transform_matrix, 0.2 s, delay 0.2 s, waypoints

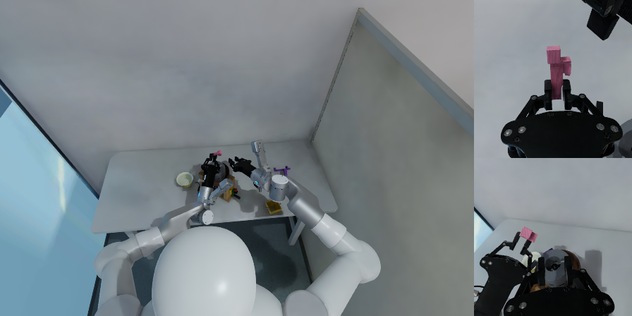R 594 -67 316, 75 60 -29, 53 -80 -28, 25. L 624 24 306, 89 -19 42, 21 -65 -73, 13. Camera -57 -51 1142, 63 -3 -78, -3 -100 1
right matrix: 0.401 0.529 0.748 0.594 -0.060 -0.800 0.597 -0.067 0.914 -0.284 -0.289 0.316; gripper: 0.025
left matrix: -0.413 0.209 0.886 0.624 -0.736 -0.650 -0.189 0.024 0.536 -0.731 0.422 0.306; gripper: 0.013

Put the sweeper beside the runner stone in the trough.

right matrix: 0.639 0.264 0.722 0.590 -0.380 -0.709 0.595 -0.040 0.669 -0.655 -0.353 0.353
left matrix: -0.417 0.216 0.883 0.625 -0.735 -0.652 -0.187 0.021 0.535 -0.727 0.430 0.308; gripper: 0.000
